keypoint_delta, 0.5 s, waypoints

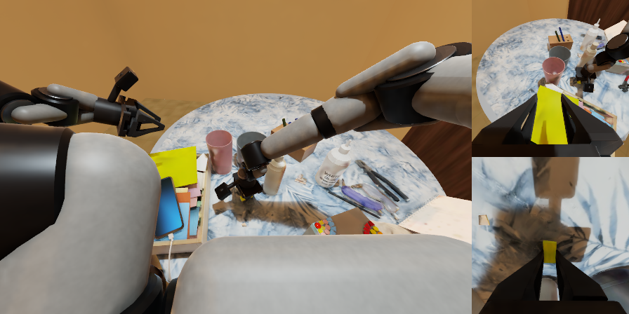R 30 528 308, 1 100 0, -43 0 90, 20. L -223 250 377, 69 58 44, 53 0 -85, 42. Base. Camera 540, -1 72 69, 100 2 0

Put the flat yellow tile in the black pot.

R500498500497500506503500493 L500500500497500504502500496 B500500500
